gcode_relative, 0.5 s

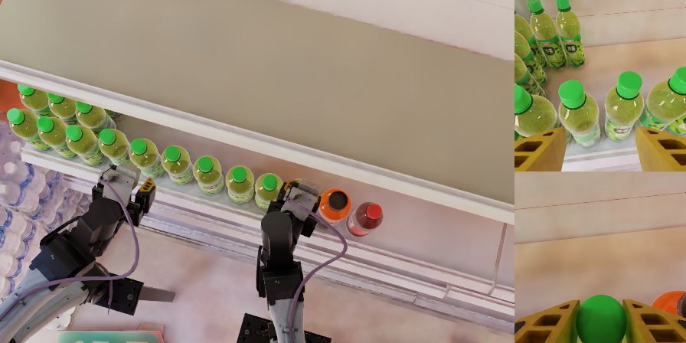R 321 -173 214, 91 -9 -41, -11 -99 -2, 30. L 239 163 249, 86 -10 -50, -11 -99 1, 50. Camera 56 -145 1495, 21 6 -98, 28 -96 0

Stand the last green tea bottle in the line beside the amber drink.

T1 G91 G1 X0.2 Y-0.2 Z0.4 A0.1 B0.2 C0.0 S0.0
